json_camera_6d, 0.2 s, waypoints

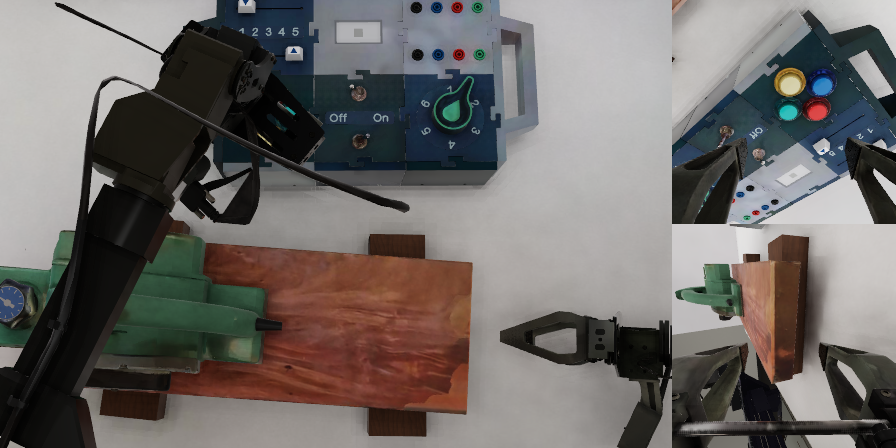R 191 120 823, -92 0 39, 38 17 91, 69. L -70 -110 750, 8 0 100, -73 -68 6, 69. Camera 907, 0 -17 -98
{"right": {"position": [0.191, 0.120, 0.823], "rotation": [0.066, -0.985, 0.158, 0.381, 0.171, 0.909], "gripper": 0.069}, "left": {"position": [-0.070, -0.110, 0.750], "rotation": [-0.676, 0.735, 0.048, -0.733, -0.678, 0.059], "gripper": 0.069}}

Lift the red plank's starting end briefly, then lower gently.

{"right": {"position": [0.197, 0.119, 0.786], "rotation": [0.061, -0.984, 0.166, 0.379, 0.176, 0.908], "gripper": 0.070}, "left": {"position": [-0.070, -0.110, 0.750], "rotation": [-0.677, 0.735, 0.047, -0.732, -0.678, 0.059], "gripper": 0.070}}
